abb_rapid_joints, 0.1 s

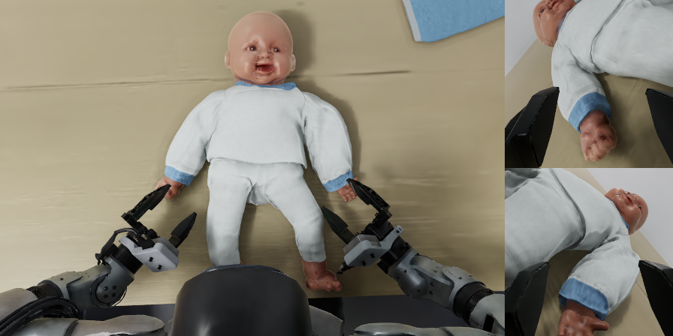R joints -10 -73 59 -3 -7 -40 -36, 195 -136 79, 72 68 -15, 61 -51 61, 65. L joints -19 90 -78 -20 -1 -31 43, 183 130 74, 74 -62 -26, -63 -51 -58, 66. Camera 149 2 861, 12 1 -99, 0 -100 -1
T_ROB_R: MoveAbsJ [-9.8,-73.1,59.2,-3.2,-7.3,-40.2,-35.9], vmax, fine, tool0;
T_ROB_R: g_MoveTo 65.2;
T_ROB_L: MoveAbsJ [-18.7,89.9,-78.3,-19.6,-1.1,-31.2,42.8], vmax, fine, tool0;
T_ROB_L: g_MoveTo 66.0;

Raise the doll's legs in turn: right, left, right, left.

T_ROB_R: MoveAbsJ [-9.5,-76.2,53.1,-4.3,-24.2,-34.7,-37.0], vmax, fine, tool0;
T_ROB_R: g_MoveTo 65.8;
T_ROB_L: MoveAbsJ [-18.7,94.6,-77.7,-29.3,11.8,-14.6,43.0], vmax, fine, tool0;
